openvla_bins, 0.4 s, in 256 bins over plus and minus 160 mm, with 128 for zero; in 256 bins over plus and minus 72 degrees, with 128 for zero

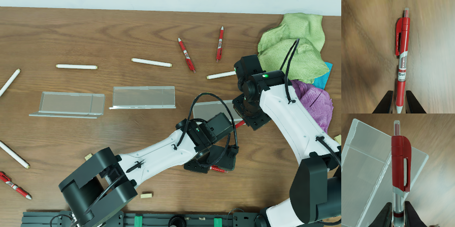R 234 12 863, 15 29 95, 53 78 -32, 11. L 95 138 863, 23 36 90, -21 92 -32, 12. Camera 930, 2 -32 -95

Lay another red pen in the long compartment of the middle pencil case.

128 128 128 128 128 128 0 128 128 128 128 128 128 31
